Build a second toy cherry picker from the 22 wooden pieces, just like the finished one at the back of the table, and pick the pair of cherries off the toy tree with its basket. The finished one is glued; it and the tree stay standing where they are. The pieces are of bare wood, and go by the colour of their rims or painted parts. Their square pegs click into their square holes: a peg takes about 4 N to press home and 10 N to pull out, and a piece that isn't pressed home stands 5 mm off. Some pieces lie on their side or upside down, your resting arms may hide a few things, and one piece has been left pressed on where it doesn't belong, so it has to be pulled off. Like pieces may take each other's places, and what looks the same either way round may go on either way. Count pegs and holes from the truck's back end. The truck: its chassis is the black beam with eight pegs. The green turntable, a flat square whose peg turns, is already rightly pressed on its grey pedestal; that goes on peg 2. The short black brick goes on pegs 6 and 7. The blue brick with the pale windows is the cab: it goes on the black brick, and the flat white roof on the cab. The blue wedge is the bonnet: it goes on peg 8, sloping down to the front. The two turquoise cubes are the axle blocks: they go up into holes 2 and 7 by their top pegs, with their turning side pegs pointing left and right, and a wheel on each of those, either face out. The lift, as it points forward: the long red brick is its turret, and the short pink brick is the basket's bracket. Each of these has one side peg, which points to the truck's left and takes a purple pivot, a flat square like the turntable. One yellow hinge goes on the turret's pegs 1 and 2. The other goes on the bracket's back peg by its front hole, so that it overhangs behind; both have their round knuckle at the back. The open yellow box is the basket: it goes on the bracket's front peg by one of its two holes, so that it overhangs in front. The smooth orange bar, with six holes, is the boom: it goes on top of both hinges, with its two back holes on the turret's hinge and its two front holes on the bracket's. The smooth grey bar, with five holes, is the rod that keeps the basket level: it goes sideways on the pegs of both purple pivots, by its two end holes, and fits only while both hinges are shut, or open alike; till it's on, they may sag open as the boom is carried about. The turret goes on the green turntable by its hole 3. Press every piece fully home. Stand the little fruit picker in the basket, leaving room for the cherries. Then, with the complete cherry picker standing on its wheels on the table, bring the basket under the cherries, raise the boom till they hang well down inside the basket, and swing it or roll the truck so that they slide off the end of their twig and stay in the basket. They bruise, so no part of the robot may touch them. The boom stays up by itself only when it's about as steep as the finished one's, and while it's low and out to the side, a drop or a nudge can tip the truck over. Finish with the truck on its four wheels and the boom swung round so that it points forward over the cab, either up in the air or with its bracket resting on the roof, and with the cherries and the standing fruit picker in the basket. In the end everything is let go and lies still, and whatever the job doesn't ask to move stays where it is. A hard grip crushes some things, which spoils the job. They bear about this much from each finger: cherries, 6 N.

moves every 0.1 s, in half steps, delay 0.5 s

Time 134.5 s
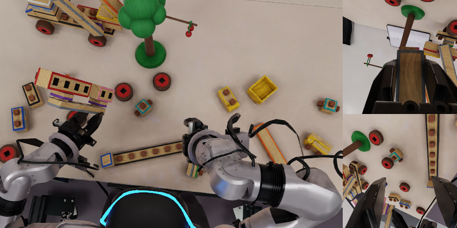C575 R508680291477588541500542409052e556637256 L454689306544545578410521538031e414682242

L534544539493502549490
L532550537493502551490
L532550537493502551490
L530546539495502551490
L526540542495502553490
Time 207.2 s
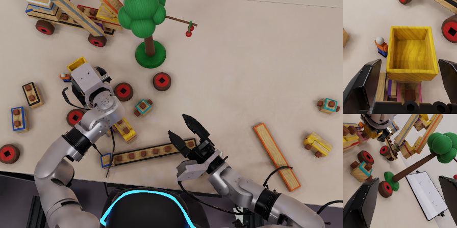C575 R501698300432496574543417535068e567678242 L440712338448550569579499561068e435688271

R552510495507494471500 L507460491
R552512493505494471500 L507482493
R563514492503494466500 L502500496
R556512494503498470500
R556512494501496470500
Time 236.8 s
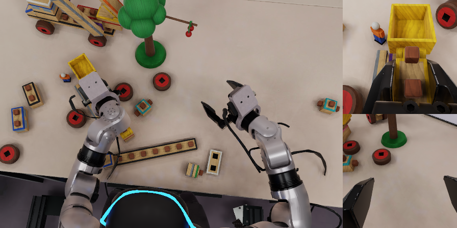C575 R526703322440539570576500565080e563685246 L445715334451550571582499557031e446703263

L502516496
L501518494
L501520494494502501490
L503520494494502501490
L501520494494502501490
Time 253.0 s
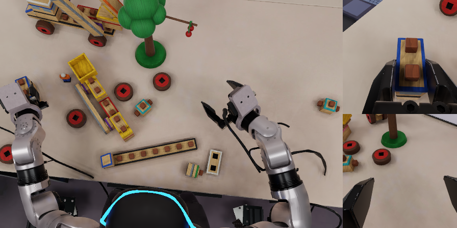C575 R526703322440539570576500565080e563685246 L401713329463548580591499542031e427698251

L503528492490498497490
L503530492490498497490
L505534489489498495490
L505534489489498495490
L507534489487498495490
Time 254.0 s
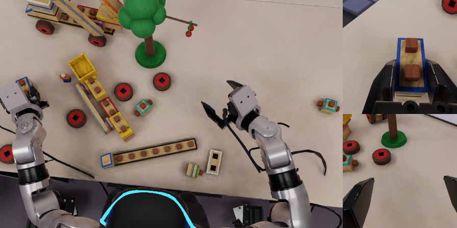C575 R526703322440539570576500565080e563685246 L401714329463549579590498544031e427699251

L508554483481500494490
L510554481481500494490
L500500500500500500490
hold
hold
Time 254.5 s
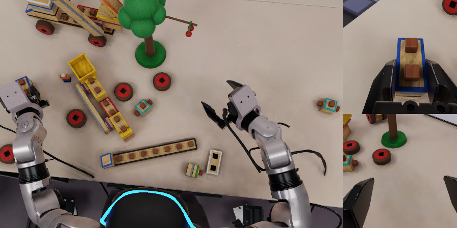C575 R526703322440539570576500565080e563685246 L401714330462549579590498544031e427699252

L502510498
L502510498
L508462497500506502490
L514416497502512504490
L524374500511522509490
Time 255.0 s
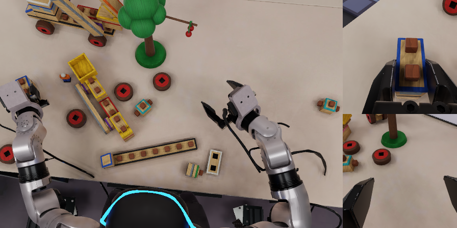C575 R526703322440539570576500565080e563685246 L401714330462549579590498544031e426697252

L523342506524528516490
L533348505526534517490
L540356502526536516490
L550390497523538514490
L557422490522542514490
L563454486520544514490
L565460485520542514490
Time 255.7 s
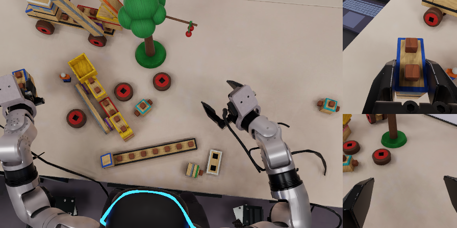C575 R526703322440539570576500565080e563685246 L407695329474545585596503527031e422692252

L567462485522542514490
L567462483520542514490
L566464477520542514490
L567466471518542514490
L567468463514542515490
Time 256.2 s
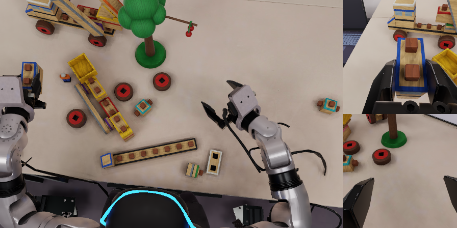C575 R526703322440539570576500565080e563685246 L420684326501537593599509495031e417686248

L566468459511542513490
L542468474511528509490
L543472472511530507490
L551474465509534507490
L541478472509526507490
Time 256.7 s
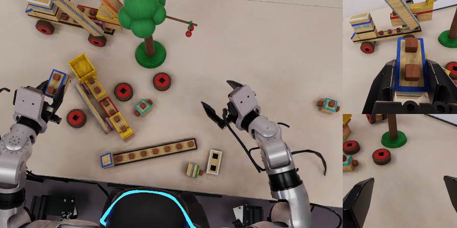C575 R526703322440539570576500565080e563685246 L436683319530535589591516463031e415686242

L545476469509528507490
L551482465507532507490
L541482472507526505490
L539494466507526505490
L540506458505530506490
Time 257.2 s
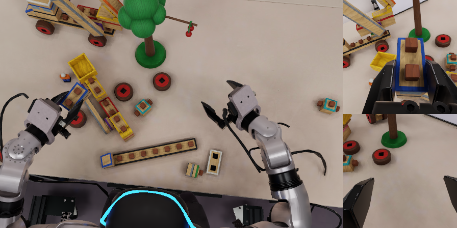C575 R526703322440539570576500565080e563685246 L448682311550537579578521441031e414684238

L536508462507528505490
L531514465507526505490
L532528459504528504490
L532534455502528504490
L534534454502530504490
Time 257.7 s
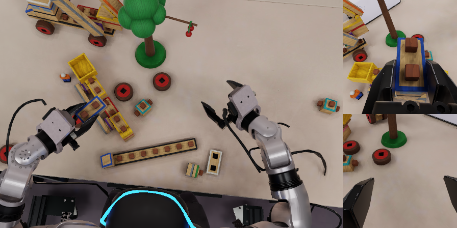C575 R526703322440539570576500565080e563685246 L458683302565540564562521424031e413683236

L535536452503530506490
L534536454503530506490
L521522470504520504490
L516522480506514501490
L513524485504510502490
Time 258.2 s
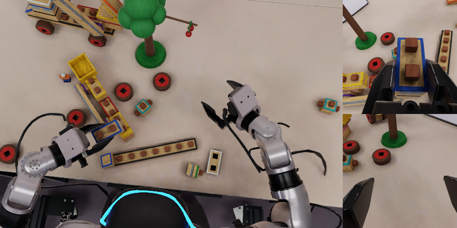C575 R526703322440539570576500565080e563685246 L466691292577543548544519412031e414685231

L513528487504510502490e501496490
L509524489504508502490
L505518493504506502490
L506512495506506501490
L504510498506504501490
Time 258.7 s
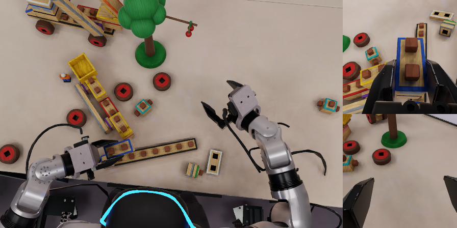C575 R526703322440539570576500565080e563685246 L471698284582545535530518406031e415686228

L504510496506504499490
L504510496504504500490
L506510495504506500490
L504506500
hold
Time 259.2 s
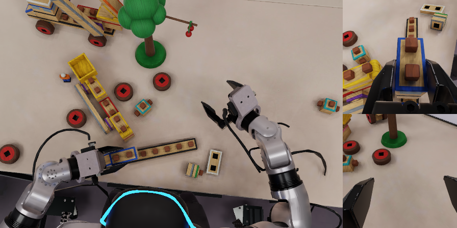C575 R526703322440539570576500565080e563685246 L473703281583547530524518405031e416686227

L500496504e496492500
L500494504506500499490e496492500
L500494504
L500494502
L500496502
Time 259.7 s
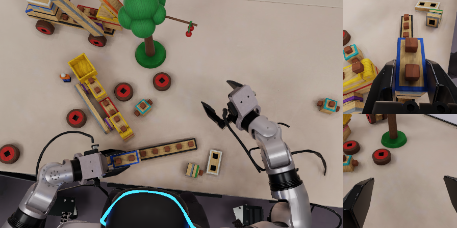C575 R526703322440539570576500565080e563685246 L473706280584547527522517404031e416687227

hold
hold
hold
hold
L498504498500500504490
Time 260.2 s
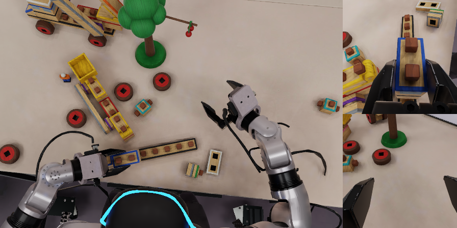C575 R526703322440539570576500565080e563685246 L473706280584546528522519404031e416686227

L495510494501502506490
L495510494
L497512494
L498516496
L498516496
L500512496
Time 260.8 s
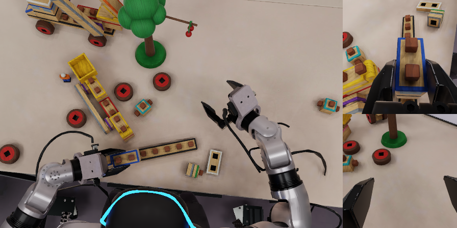C575 R526703322440539570576500565080e563685246 L473706280584547529522519404031e416686227

L500508496
L500506496
L500506496
L498506496
L498506496
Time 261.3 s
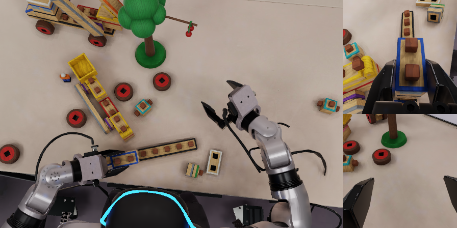C575 R526703322440539570576500565080e563685246 L473707280583547529521521404031e416686226

L494506497
L490506497
L488504499
L488502503
L491502507
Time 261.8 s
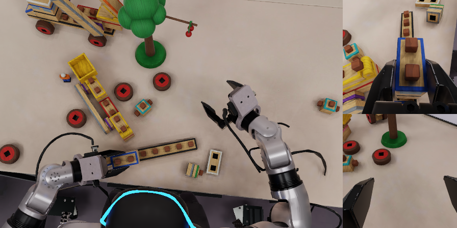C575 R526703322440539570576500565080e563685246 L473707280584547528521521404031e416686226

L495502509e495490507
L495502513e493492513
L496502517
L495502515
L497502508
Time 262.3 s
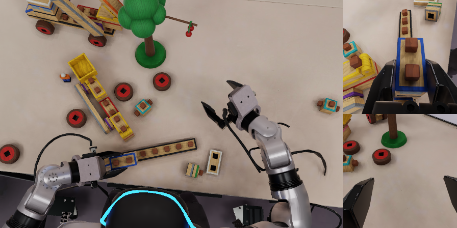C575 R526703322440539570576500565080e563685246 L471708279584547527520520404031e416686225

L497500508490498497490
L495502515479500496490
L495502513479500496490
L497504512478498496490
L499504512473498495490
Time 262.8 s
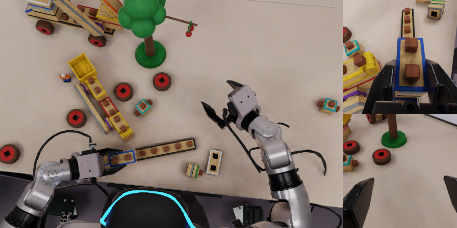C575 R526703322440539570576500565080e563685246 L471708281583548527520520404031e415685228

L501506512476498496490
L500504504484498498490
L502504498492500499490
L500504496
L500504496
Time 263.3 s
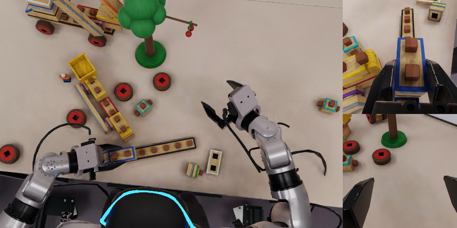C575 R526703322440539570576500565080e563685246 L471709284585549521520507402031e414685232

L500504496
L500504496
L500504496
L500504496
L500504496
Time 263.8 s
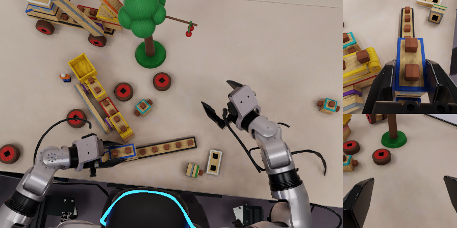C575 R526703322440539570576500565080e563685246 L471709285585549518521501402031e414685235

L500504496
L500506496
L498510496494500501490
L498514496492498501490
L496516496490498501490
L496516496490498501490
L496516496490500501490
L495518494488500503490
L494518497488498503490
L494516497490498503490
L494516497492498503490
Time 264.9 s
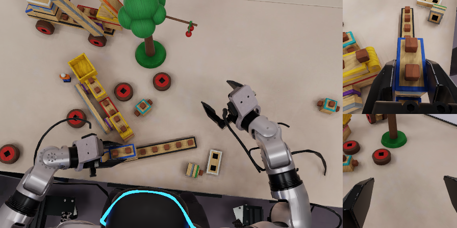C575 R526703322440539570576500565080e563685246 L471710285586549518521500402031e414685235

L496514496492498503490
L496514496492498503490
L496514496492498503490
L496514496492498505490
L496514496492498503490
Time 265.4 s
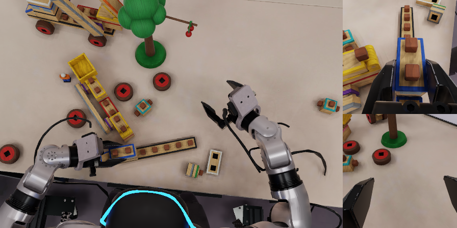C575 R526703322440539570576500565080e563685246 L471710285586548516520498402031e415686236

L496514496492496505490
L496506498496498504490
L498496500500500504490
hold
hold
L498500500498500502518
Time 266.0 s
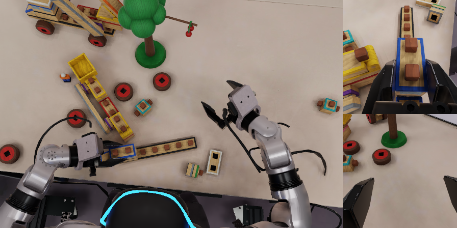C575 R526703322440539570576500565080e563685246 L471710285586548516520498402031e415686236

L498502500498500502518
L498500500498500500516
L500496504
L500496504
L502496502
hold
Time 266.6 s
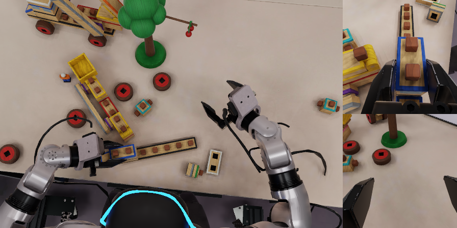C575 R526703322440539570576500565080e563685246 L470711285584551515520496402046e414685236

L500486500
L496476500
L488456501
L484440500
L527432491503514508500
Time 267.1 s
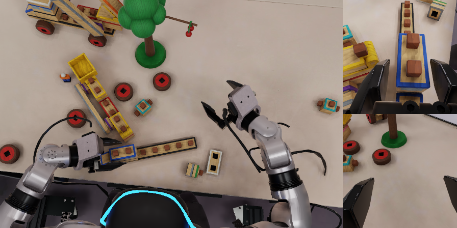C575 R526703322440539570576500565080e563685246 L470711285585551515520496402048e414685236

L573430483505526514500
L594456476504532518500
L587494467494528519500
L571516471490524519500
L570530473490524519500
